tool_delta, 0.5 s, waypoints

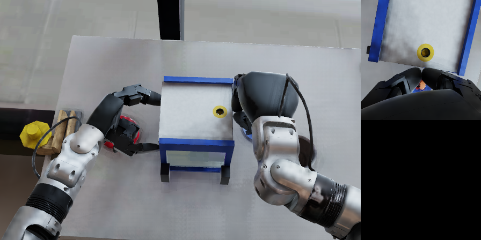R 96 626 362, -27 94 21, -16 -26 95, 0, tips -12 84 123, -13 90 118, -50 42 51. L -42 661 364, 97 25 -6, 6 1 100, 78, tips 1 31 122, 5 123 126, 41 35 57. Camera 773, -1 87 49, 100 1 0

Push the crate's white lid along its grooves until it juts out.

R535505511502501498500 L500501499499500500496t500499500i500501500
